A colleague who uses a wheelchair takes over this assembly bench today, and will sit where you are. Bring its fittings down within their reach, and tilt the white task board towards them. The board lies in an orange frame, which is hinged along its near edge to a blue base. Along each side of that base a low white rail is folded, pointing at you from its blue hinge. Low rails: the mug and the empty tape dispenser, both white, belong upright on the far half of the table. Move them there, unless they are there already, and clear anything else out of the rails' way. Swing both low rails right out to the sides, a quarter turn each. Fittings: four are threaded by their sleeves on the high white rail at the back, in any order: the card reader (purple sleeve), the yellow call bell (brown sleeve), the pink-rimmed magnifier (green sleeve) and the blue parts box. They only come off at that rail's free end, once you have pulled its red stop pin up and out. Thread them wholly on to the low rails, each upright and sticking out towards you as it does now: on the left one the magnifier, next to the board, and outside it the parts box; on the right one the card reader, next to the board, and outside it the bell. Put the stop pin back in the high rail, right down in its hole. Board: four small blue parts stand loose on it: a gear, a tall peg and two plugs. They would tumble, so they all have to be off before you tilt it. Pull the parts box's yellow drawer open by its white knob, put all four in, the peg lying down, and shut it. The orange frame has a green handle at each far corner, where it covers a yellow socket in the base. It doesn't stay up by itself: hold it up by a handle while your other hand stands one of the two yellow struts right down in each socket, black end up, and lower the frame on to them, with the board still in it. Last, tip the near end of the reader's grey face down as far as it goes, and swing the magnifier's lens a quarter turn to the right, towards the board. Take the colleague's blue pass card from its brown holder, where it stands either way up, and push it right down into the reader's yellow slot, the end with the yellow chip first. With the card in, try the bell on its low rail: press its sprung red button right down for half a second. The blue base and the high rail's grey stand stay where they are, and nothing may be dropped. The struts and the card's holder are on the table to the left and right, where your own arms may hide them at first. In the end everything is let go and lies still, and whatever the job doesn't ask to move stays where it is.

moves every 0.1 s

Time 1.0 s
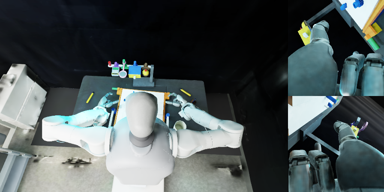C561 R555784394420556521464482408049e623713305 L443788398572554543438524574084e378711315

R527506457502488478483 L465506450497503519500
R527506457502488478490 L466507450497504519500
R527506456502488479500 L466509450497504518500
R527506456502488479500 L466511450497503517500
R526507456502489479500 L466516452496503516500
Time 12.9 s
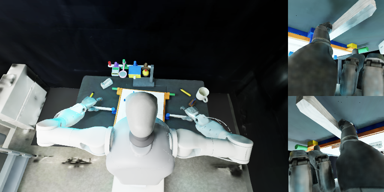C561 R586802373479594528512531406068e624708287 L408802394524594524522470593072e375707310

R501499502 L499499503
R501499503 L499499503
R501499503 L499499502
R501499502 L499499502
R501499502 L499499502
R501498502 L499499502
R501498502 L499499502
R501499502 L499499502
R501499503 L499499503
R501499502 L499499503
R500492498 L500487497
R499485495501499500500 L500475492500501499500
R499485492 L503470509499498492500
R499486491499498500500 L507469530498493485500
R499492495 L511467543498492480494
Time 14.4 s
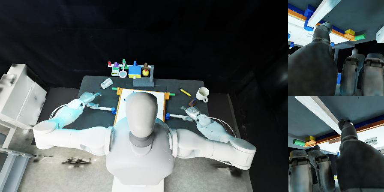C561 R585796371478594528514531406069e624706281 L410788401537590524511470595070e375706309

R500497499 L512466549498491478494
L513466551498490478488
L514466551498490478490
L514466550498491478486
L514465550497491478491
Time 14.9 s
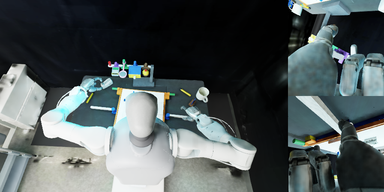C561 R585795371478594528514531406069e623705280 L418770428566569530481477595046e380708324

L514466550497491477494
L514466550498490477500
L514467549498490478500
L514467549498491478500
L512473540498493483500
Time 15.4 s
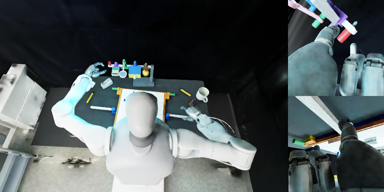C561 R585795371478594528514531406069e623705280 L425752454582541540458495591042e388712338

L510480530498495487500
L505489515499497493500
L503498504
hold
hold
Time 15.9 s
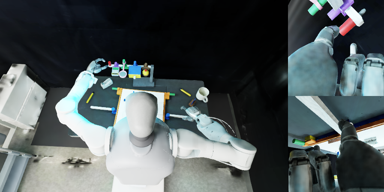C561 R585795371478594528514531406069e623705280 L427748459584534543454500589042e391713343

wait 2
L508502504
L516505508
L517506508
L514505507501501500500
L510503506
